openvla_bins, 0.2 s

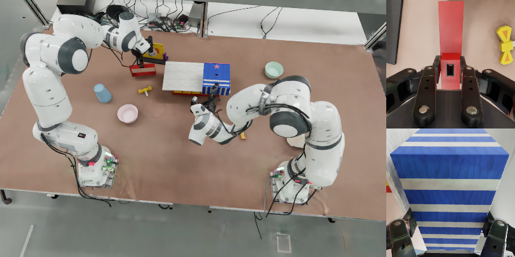R 129 -224 1198, 35 -84 42, 2 -44 -90, 70. L -319 -397 1341, -2 38 93, 12 92 -37, 24. Camera 1190, 2 -40 -92

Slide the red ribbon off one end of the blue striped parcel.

128 128 128 128 128 128 89 128 128 128 128 128 128 0
